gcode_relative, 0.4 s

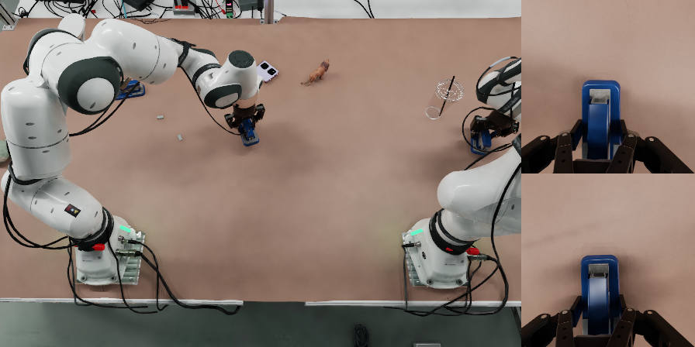R 371 -767 37, -2 2 -100, -23 -97 -1, 55. L 392 89 61, 0 0 -100, 34 -94 0, 55. Camera -286 19 1137, 42 1 -91, 1 -100 -1

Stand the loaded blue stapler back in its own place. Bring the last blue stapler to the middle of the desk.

T1 G91 G1 X0.1 Y0.7 Z-6.2 A0.1 B0.1 C-0.2 S14.7
T2 G91 G1 X-1.9 Y-30.0 Z-9.2 A0.2 B0.3 C-0.7 S14.0
